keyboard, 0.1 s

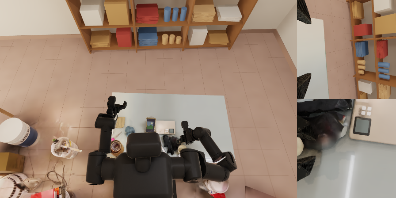R 253 1474 350, -9 99 6, 99 8 13, 33. L -268 1328 680, 12 56 82, 99 -1 -14, 95. Camera 1516, -1 89 46, 100 2 0

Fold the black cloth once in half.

R> f3 x1
